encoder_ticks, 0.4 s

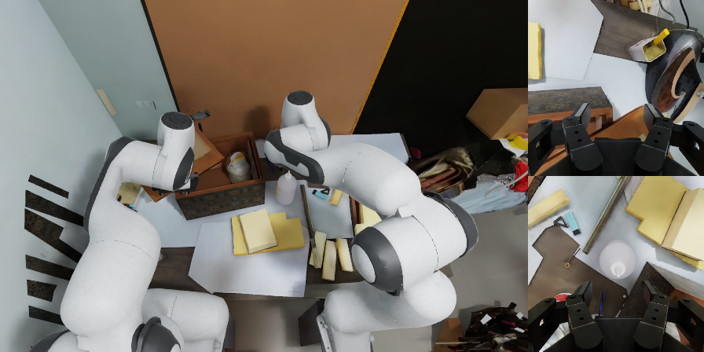R joints 6 -3 14 -126 0 124 119, 494 -80 262, 1 0 -100, -57 82 -1, 58. L joints -7 -34 6 -146 18 107 116, 355 302 328, -5 25 -97, -17 95 25, 62. Camera -95 49 1165, 51 -3 -86, -4 -100 1
2112,2015,2203,611,2052,3457,3401,58,1964,1662,2113,392,2256,3270,3367,62

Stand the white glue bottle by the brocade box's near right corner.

2112,2012,2203,612,2056,3452,3397,58,1964,1662,2113,392,2256,3270,3367,62
